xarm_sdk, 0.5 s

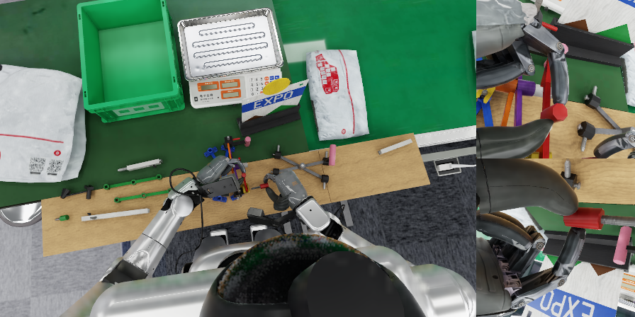R 259 -91 103, 27 24 -93, 95 6 30, 12, tips 62 144 96, 66 138 130, 26 100 80, 23 99 84, 8 124 87. L 294 -26 134, -19 -87 -46, -96 27 -12, 12, tips 37 -138 102, 22 -132 143, -11 -109 87, -17 -111 85, -26 -133 88. Camera 155 10 1008, 22 -3 -98, -13 -99 0
right.set_servo_cartesian([259.1, -91.4, 102.7, 162.4, -12.3, 97.6])
right.set_gripper_position(99)
right.move_thumb(62.5, 144.2, 95.9)
right.move_index(65.8, 138.5, 130.0)
right.move_middle(26.1, 100.4, 80.5)
right.move_ring(22.5, 98.8, 83.9)
right.move_little(8.4, 124.1, 87.4)
left.set_servo_cartesian([294.4, -26.0, 133.6, -165.9, -61.5, -118.3])
left.set_gripper_position(96)
left.move_thumb(36.8, -137.5, 101.6)
left.move_index(21.7, -131.9, 143.0)
left.move_middle(-11.1, -108.8, 86.7)
left.move_ring(-17.2, -111.3, 84.9)
left.move_little(-26.2, -132.7, 88.1)

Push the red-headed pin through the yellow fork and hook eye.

right.set_servo_cartesian([257.8, -84.3, 102.4, 162.0, -12.4, 97.2])
right.set_gripper_position(0)
right.move_thumb(62.5, 144.2, 96.0)
left.set_servo_cartesian([293.4, -26.0, 131.9, -166.0, -61.4, -118.2])
left.set_gripper_position(0)
left.move_thumb(36.9, -137.4, 102.0)
left.move_middle(-11.1, -108.8, 86.6)
